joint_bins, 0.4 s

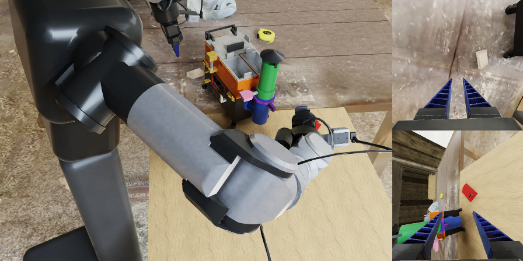R joints -41 -78 65 -96 -11 -12 43, 477 -219 158, 68 56 -47, -15 -51 -84, 76. L joints -73 83 -100 -97 84 37 61, 378 370 63, 23 -4 -97, -16 -99 1, 28. Camera -108 -718 895, 32 61 -73, 89 -46 0

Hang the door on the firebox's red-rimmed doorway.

147 149 107 133 158 150 84 188 128 128 128 128 128 128 128 70
